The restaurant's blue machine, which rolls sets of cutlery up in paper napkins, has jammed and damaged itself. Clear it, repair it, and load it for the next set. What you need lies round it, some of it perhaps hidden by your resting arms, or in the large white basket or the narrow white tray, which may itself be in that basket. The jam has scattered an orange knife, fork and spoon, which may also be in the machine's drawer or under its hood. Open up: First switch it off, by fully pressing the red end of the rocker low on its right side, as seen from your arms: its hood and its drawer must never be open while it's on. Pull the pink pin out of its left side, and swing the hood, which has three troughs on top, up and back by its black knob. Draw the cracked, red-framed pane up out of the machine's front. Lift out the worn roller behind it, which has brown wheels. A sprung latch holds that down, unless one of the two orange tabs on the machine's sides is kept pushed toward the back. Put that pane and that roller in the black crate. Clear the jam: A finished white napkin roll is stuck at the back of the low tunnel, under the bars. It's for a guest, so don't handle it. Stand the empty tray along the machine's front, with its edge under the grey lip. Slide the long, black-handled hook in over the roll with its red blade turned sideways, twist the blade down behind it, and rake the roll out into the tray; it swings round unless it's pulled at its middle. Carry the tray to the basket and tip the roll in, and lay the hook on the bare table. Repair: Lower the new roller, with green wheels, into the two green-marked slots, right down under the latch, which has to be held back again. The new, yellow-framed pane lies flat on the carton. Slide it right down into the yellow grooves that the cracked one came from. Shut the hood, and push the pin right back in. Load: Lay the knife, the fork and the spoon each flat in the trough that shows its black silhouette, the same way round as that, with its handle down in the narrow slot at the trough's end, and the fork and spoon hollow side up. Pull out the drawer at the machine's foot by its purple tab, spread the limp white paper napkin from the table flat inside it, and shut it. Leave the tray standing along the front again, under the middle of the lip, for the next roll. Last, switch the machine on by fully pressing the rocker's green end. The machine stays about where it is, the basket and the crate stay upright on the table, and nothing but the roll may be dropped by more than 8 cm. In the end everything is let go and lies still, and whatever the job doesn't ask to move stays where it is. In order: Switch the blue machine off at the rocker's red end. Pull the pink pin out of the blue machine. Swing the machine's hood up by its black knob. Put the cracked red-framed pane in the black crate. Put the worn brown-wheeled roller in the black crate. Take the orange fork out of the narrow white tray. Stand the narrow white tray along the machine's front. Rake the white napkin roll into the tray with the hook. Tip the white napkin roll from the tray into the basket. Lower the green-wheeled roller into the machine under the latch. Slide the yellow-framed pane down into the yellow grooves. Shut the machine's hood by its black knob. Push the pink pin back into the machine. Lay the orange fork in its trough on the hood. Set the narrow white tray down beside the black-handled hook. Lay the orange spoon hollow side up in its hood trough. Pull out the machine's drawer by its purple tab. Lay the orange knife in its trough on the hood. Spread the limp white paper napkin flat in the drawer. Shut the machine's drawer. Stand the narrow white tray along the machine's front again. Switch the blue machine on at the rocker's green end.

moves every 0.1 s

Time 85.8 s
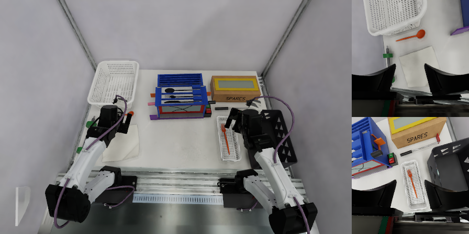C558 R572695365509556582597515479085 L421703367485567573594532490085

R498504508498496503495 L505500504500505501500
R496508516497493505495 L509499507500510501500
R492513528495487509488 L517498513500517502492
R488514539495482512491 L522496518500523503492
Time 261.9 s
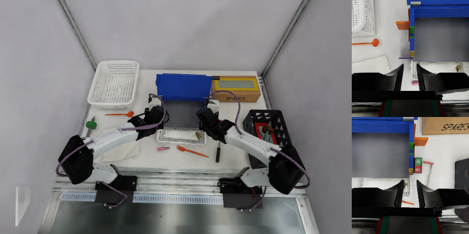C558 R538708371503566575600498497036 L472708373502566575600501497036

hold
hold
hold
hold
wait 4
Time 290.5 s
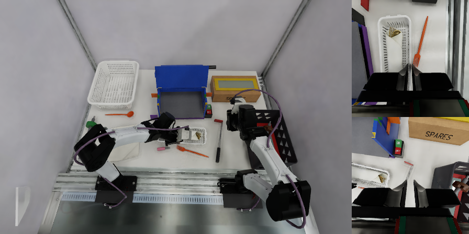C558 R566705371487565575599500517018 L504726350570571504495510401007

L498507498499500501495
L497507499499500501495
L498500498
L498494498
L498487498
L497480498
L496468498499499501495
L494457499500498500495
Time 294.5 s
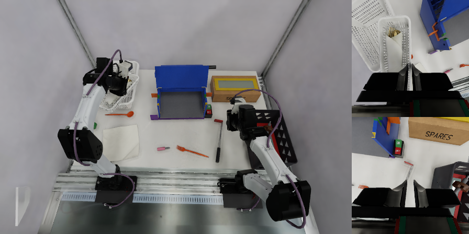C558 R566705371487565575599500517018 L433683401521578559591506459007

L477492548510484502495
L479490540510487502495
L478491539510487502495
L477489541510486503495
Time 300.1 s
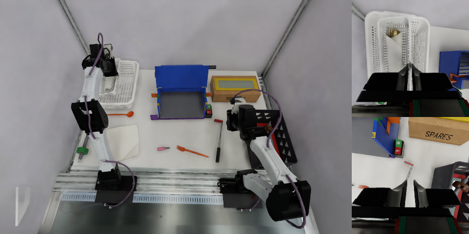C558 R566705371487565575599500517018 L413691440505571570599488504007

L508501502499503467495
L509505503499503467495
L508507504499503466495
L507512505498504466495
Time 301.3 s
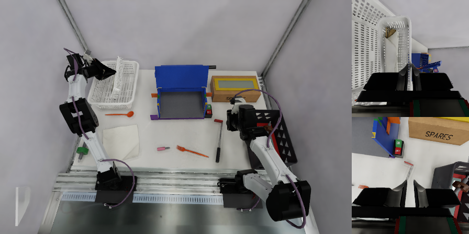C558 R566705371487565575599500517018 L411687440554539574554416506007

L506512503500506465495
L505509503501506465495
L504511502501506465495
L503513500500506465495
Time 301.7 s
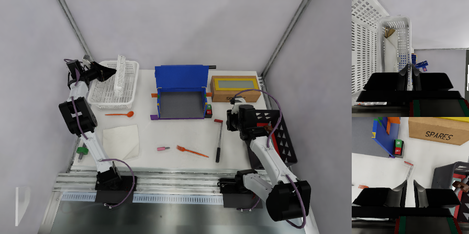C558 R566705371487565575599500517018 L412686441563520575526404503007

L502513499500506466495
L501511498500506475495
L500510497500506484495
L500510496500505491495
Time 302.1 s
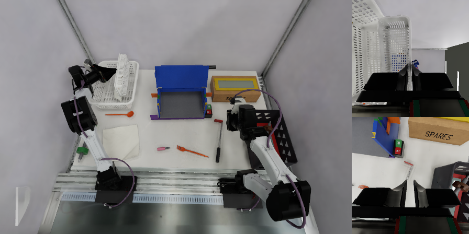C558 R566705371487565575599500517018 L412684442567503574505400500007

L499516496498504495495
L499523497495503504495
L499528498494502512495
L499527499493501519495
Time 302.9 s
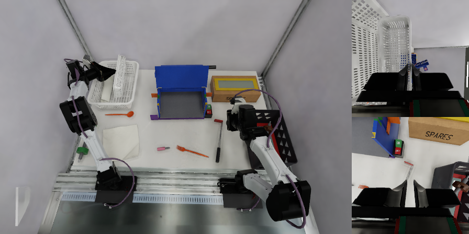C558 R566705371487565575599500517018 L410688443564523574532405501007

L506509493496501530495
L509510491496502530495
L509509491496502530495
L507508491496502531495
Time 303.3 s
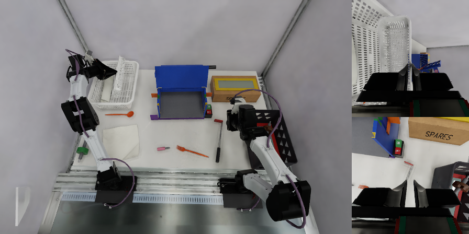C558 R566705371487565575599500517018 L411690443555541573557418503007

L506506492497501531495
L506504492497501532495
L505504492497501531495
L504502493498502532495
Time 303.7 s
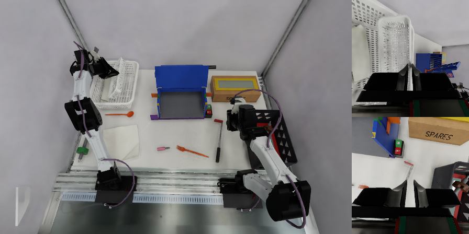C558 R566705371487565575599500517018 L413692443542556571577436504007

L502501493498502532495
L500500493499501524495
L498498493499501516495
L497496493499501509495
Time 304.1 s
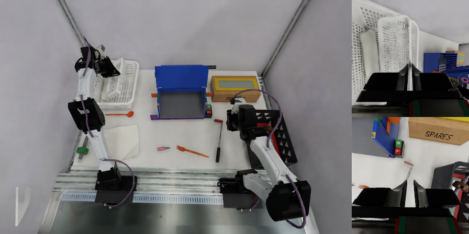C558 R566705371487565575599500517018 L414692442531564571588453504007

L497497494499501506495
L499498494499501504495
L500496495500502503495
L501495496
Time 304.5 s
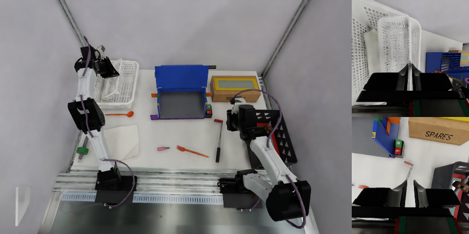C558 R566705371487565575599500517018 L413693441529565570590456505007

L502495497
L502496499
L501498500
L501499501
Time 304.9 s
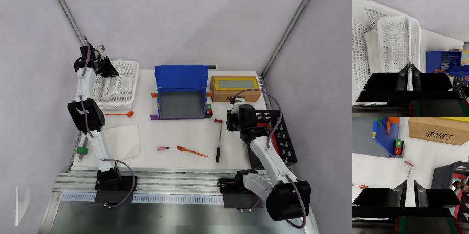C558 R566705371487565575599500517018 L413692440529566570590457503007

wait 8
L502485501504498500495
L503471501507497500495
L506449497513495500495
L509432494519494500495
L516430483522496500495
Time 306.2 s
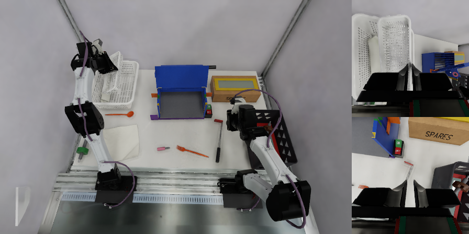C558 R566705371487565575599500517018 L416677438527557578591458500007

L521436476523499500495
L524460472519502499495
L523479474516505499495
L523494475513507499495
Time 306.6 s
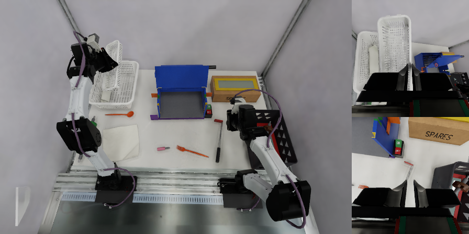C558 R566705371487565575599500517018 L423660428528541587591460490007

L517504487508506499495
L519508485507508500495
L522509481508510500495
L526515471508512501495
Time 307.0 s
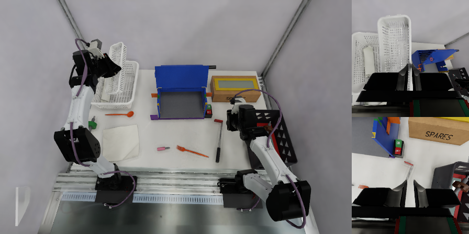C558 R566705371487565575599500517018 L429660418535534587590461480007

L521511478507511501495
L521507478508511502495
L522510478508512502495
L526520471506514502495
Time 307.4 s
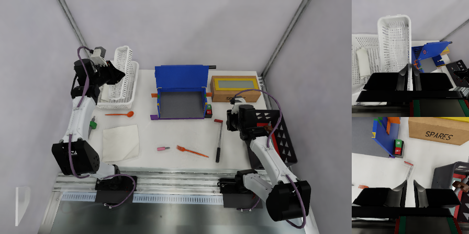C558 R566705371487565575599500517018 L436660409543528586587464468007

L522519478504511502495
L521516478505512502495
L522517476506512503495
L525522469505514503495
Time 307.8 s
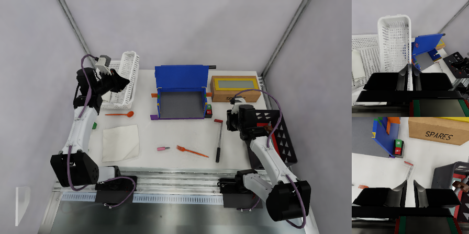C558 R566705371487565575599500517018 L443661399552524582584467457007

L521520477504511502495
L521517477505511502495
L522519476505512502495
L526525470504513502495
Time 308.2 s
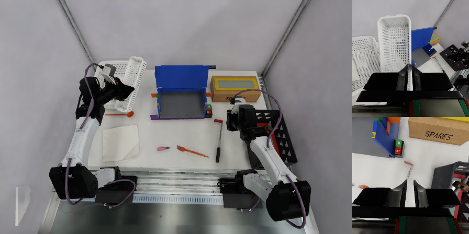C558 R566705371487565575599500517018 L449662390560520578579472446007

L521521477503511502495
L520520477503511502495
L521521476503511502495
L525527469503513503495
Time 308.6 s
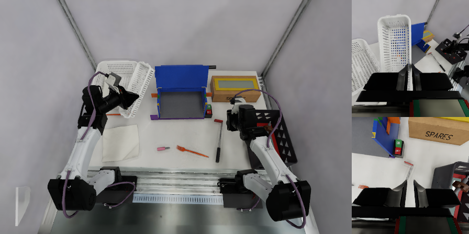C558 R566705371487565575599500517018 L455663382566516573574477437007

L520524476502511502495
L520521477503511503495
L520523477502511503495
L525528470502512503495
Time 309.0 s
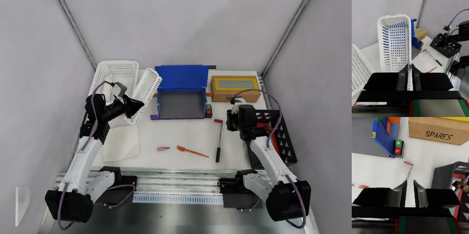C558 R566705371487565575599500517018 L463665370575513565566483427007

L519526477500510503495
L519525478501510503495
L521526478501510504495
L526533472500512505495
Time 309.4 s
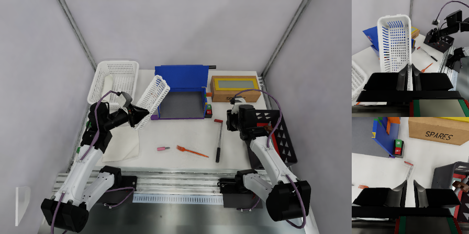C558 R566705371487565575599500517018 L468666362581510557558488420007

L520530479499508504495
L518531484500507506495
L520537487499507509495
L526543484499509511495
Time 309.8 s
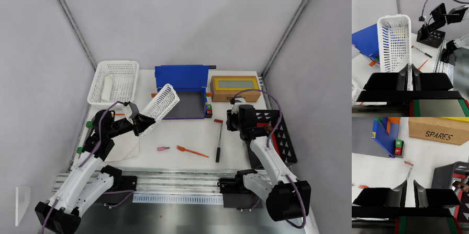C558 R566705371487565575599500517018 L477669350589509544545496411007

L529550486498510514495
L529554491498509517495
L523552498498506517495
L523559504497506521495
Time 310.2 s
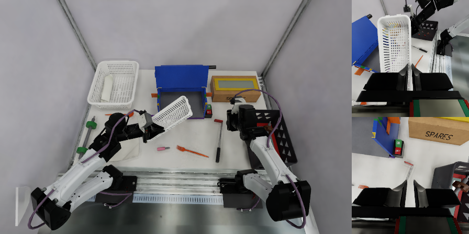C558 R566705371487565575599500517018 L486675344593516532532503405007

L522560508498506523495
L519553509498505520495
L519549513499505521495
L518545517501505521495
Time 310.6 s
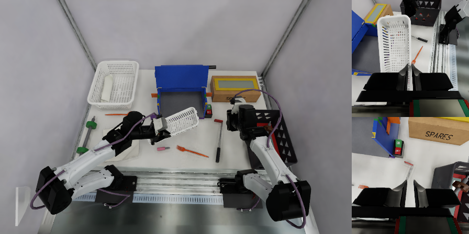C558 R566705371487565575599500517018 L494691345590537523523505403007

L516534516502505518495
L516540519501505520495
L514546520500505522495
L513543518500505520495
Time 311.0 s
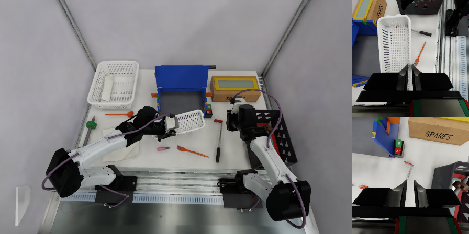C558 R566705371487565575599500517018 L499697349586548518516510402007

L511549518499505521495
L509551516499505521495
L508547515499504519495
L506549511498503517495
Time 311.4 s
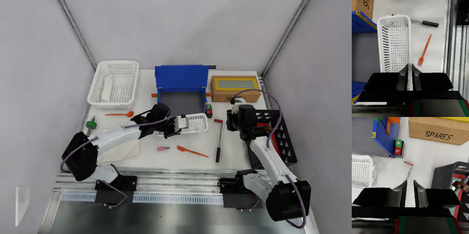C558 R566705371487565575599500517018 L505708355577563513508512401007

L501548507498502514495
L499542506498502511495
L499539504499501508495
L499534504500501506495
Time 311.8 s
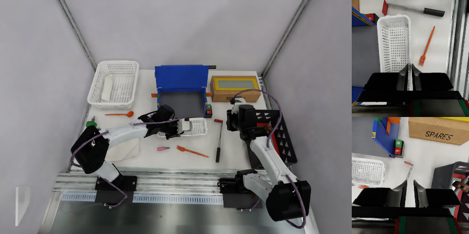C558 R566705371487565575599500517018 L505716356572569511505511401007

L500531504500500504495
L498530502499500504495
L496532499498500505495
L494534497498500505495
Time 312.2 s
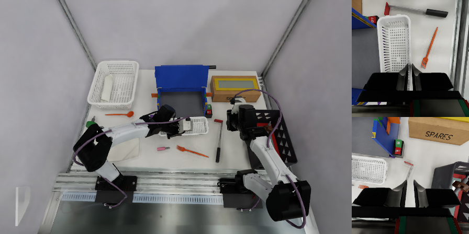C558 R566705371487565575599500517018 L507717358573568512504513401007

L493536496497500506495
L493538496497499506495
L493537496497499506495
L492534496497499506495
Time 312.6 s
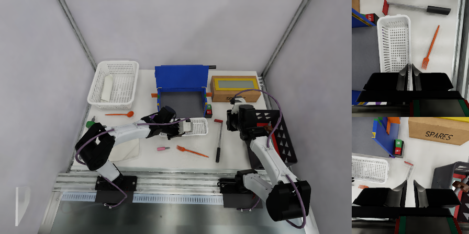C558 R566705371487565575599500517018 L507721358572568512504514401007

L492531495497499505495
L493528495497500505495
L492528495496500505495
L492527495496500506495
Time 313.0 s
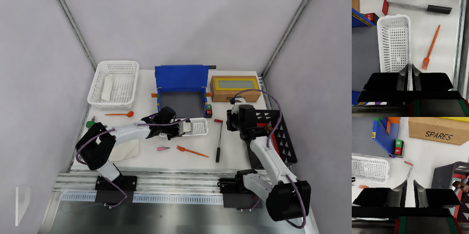C558 R566705371487565575599500517018 L507721358573568513504514401007

L492527495496500506495
L492525495496499505495
L494516496498499504495
L496507499
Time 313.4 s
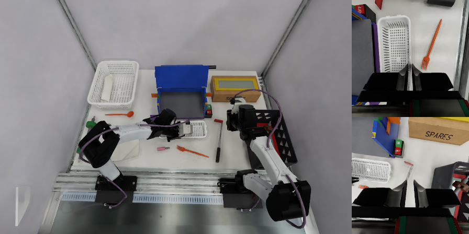C558 R566705371487565575599500517018 L506726357571570511504512401007

L496507498
L496507497
L496507497
L495507497498499502495
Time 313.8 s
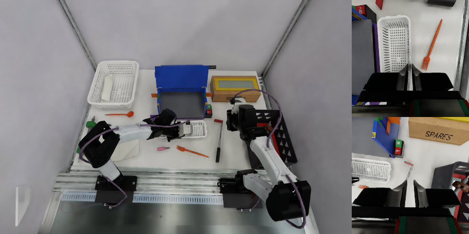C558 R566705371487565575599500517018 L506726357571570512504513401007

L495506497498500502495
L495506497498500502495
L495506497497500503495
L495506496497500503495
L495506496497500503520
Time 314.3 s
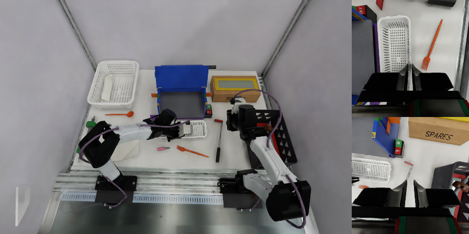C558 R566705371487565575599500517018 L506726358571570512504513401007

L496506496497500502520
L496506496498500502518
hold
L505489503502500497500
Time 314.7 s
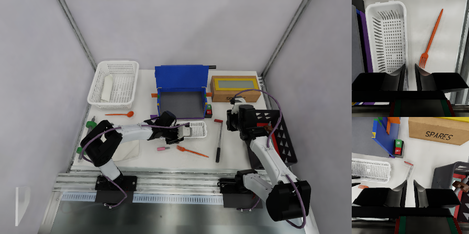C558 R566705371487565575599500517018 L503731355567574509503508400026

L507487506503500496500
L506487506503500496500
L506469505503500496500
L505451505503500496500
L491448505503495497500
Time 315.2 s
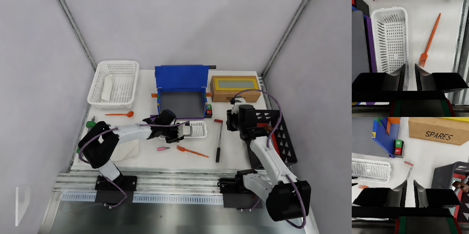C558 R566705371487565575599500517018 L504725356568573510504510401026

L475457505503490498500
L461477501500487502500
L451495501497483504500
L448508499495482506500
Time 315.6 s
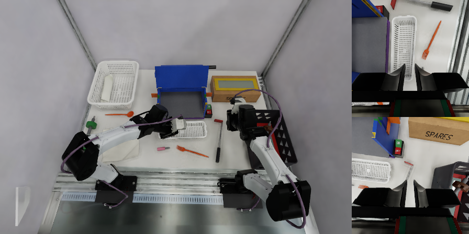C558 R566705371487565575599500517018 L495713357568570521514515402026

L446513498495481506500
L459510499496484504500
L460507500497484503506
L458506500498484503506
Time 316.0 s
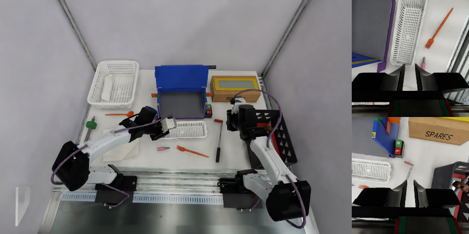C558 R566705371487565575599500517018 L482714357562572529528515405029

L451508500498482504500
L460507499498485503500
L461507499497485503500
L458509499496484503500
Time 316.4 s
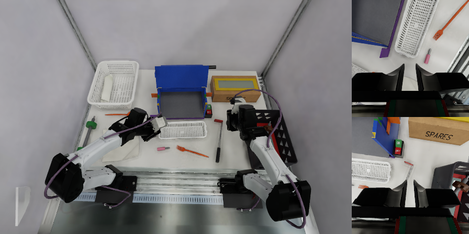C558 R566705371487565575599500517018 L470714358556573539541516410031

L451510499496482504500
L460509498497485503500
L462508497497486503500
L460510496496486503500
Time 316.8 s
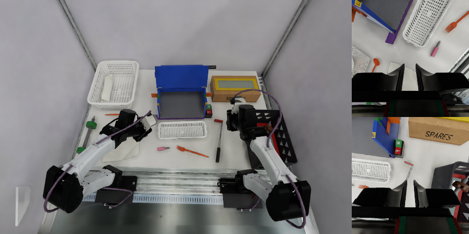C558 R566705371487565575599500517018 L460714359549574546553517417031

L452510497496483503500
L461509496496487503500
L462509496497488503506
L461510495496489504506
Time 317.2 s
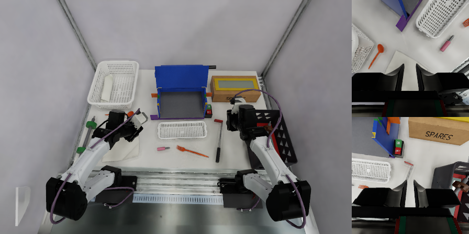C558 R566705371487565575599500517018 L447714359540574553565517426033

L454511496496486504500
L465509495496490503500
L467509495496491502500
L465510494496490501500
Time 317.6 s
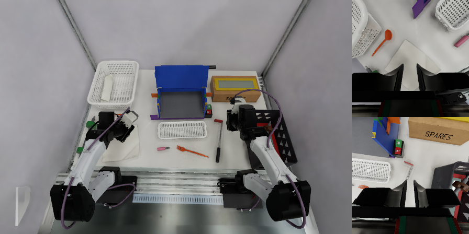C558 R566705371487565575599500517018 L432715359528577558576519438037

L458509495496487501500
L469507496497491500500
L471507496497492500505
L469506497497492500505
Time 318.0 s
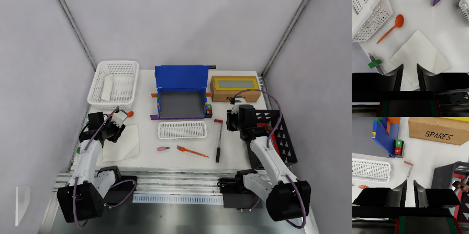C558 R566705371487565575599500517018 L420716358517578560584520450039

L460506498497489500500
L470504500498492499500
L470500503499492499500
L467496506500491500500
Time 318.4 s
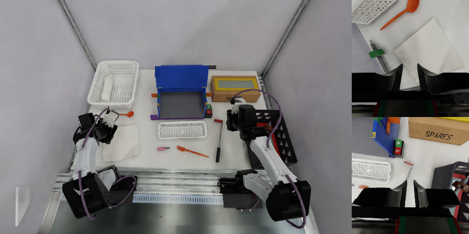C558 R566705371487565575599500517018 L409718356508581559590519461041

L458495507501488501500
L466495507501491501500
L465494508502491501500
L461493510503490502500
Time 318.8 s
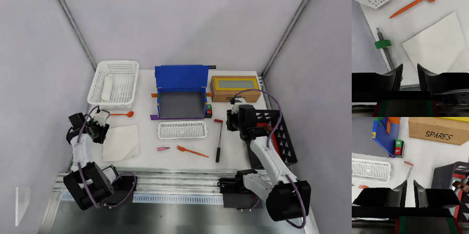C558 R566705371487565575599500517018 L398719356501582557594518472041

L454492511503488503500
L461493511503490503500
L465493511503491503506
L468493510503492504506
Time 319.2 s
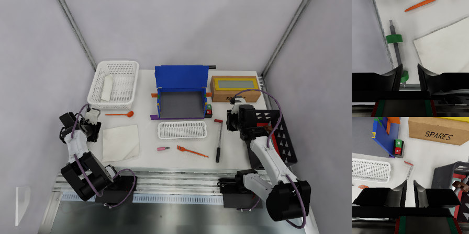C558 R566705371487565575599500517018 L388719356494582556597518483045

L468494508502492504500
L470494508502492503500
L474494507502493503500
L477494507502494503500
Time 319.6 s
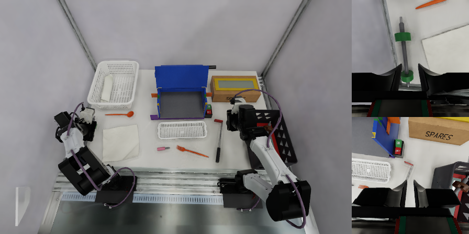C558 R566705371487565575599500517018 L382719357490583556597520488047

L479494506502494503500
L480494506502495503500
L480494506502494502500
L480495506502494502500
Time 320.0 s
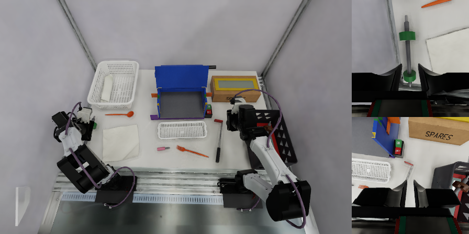C558 R566705371487565575599500517018 L379719357487583555597521491047

L483495506502495502500
L486495506502496502500
L489495506502496502500
L489495506502497501500
